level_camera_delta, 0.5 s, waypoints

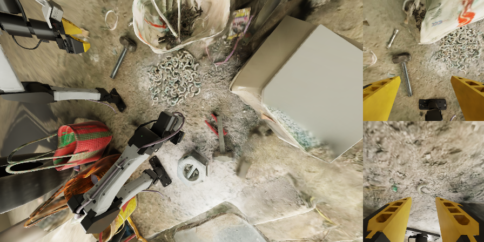R -228 518 -66, 0 100 0, 90 -1 -44, 44. L -573 268 360, 38 87 31, 61 1 -79, 94. Camera 573, -37 93 -1, 93 37 0

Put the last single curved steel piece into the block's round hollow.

R481558494499520501486 L500500500500500500501
